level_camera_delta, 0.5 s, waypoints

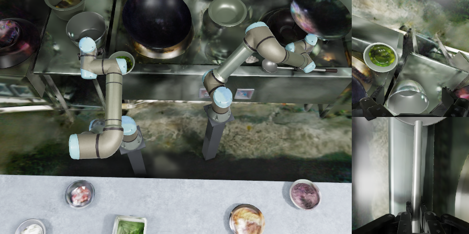R 856 1895 1385, 0 100 0, 2 0 100, 15. L -477 1476 1165, -18 87 46, -94 -2 -33, 88. Camera 1920, 0 89 46, 100 0 0

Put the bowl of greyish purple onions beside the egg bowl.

R501451500500499500530 L500500500500500500501
